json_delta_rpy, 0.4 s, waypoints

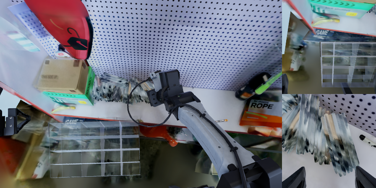R 426 -112 135, 58 23 -78, 36 -93 0, 60. L 266 358 297, 45 -1 -89, 0 -100 1, 98. Camera 108 -30 706, 48 -2 -88, -5 -100 0

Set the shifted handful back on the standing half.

{"right": {"position": {"x": 86.9, "y": 140.4, "z": -12.9}, "rotation": {"roll": 2.9, "pitch": -10.2, "yaw": 32.8}, "grip": 0.71}, "left": {"position": {"x": 0.0, "y": -0.2, "z": 0.1}, "rotation": {"roll": 0.0, "pitch": -0.1, "yaw": -0.1}}}
